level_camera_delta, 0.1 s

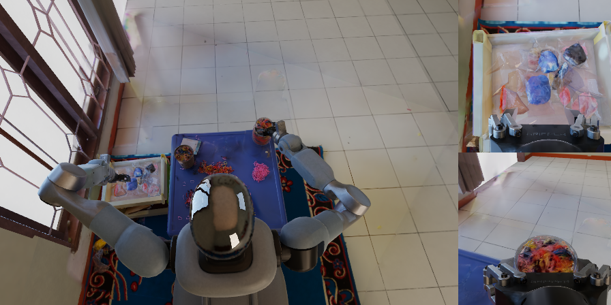R 163 1215 848, -31 57 76, 93 1 37, 93. L -586 1343 580, -1 97 24, 100 0 5, 76. Camera 1738, -1 87 49, 100 2 0

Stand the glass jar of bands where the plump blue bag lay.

R490500499500500500482 L500500500500500500501
